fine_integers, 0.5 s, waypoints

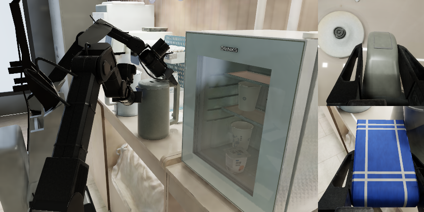R 328 188 182, 44 79 -42, 87 -49 -1, 52. L 541 214 224, 71 5 -70, 8 -100 1, 35. Camera -4 -720 494, 43 84 -33, 89 -45 1
32801,18770,18166,-19665,-11354,-12414,5197,54060,21403,22406,-28763,-1167,-12004,3481

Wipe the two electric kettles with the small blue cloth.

34162,17884,11950,-19776,-11088,-12809,1080,52933,20789,20066,-29157,-850,-10928,0
